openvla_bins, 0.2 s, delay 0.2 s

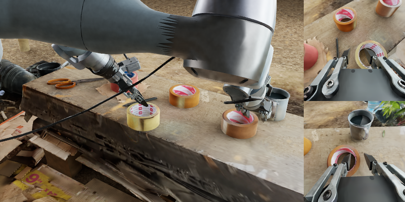R 302 49 971, 35 40 84, 84 25 -47, 43. L -27 0 1056, 62 57 54, 30 46 -84, 44. Camera 561, 0 -88 -48

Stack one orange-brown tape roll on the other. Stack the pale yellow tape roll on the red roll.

127 129 129 128 128 130 0 128 129 128 127 128 129 0
